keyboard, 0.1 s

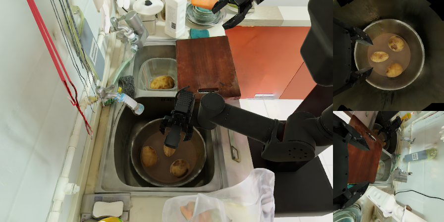R 200 578 851, -78 59 -23, -27 1 96, 108. L 35 840 448, -10 99 6, -95 -11 29, 84. Camera 957, 0 83 56, 100 0 0

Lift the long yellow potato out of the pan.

L> a1 f3 w1 q1 l1 x1
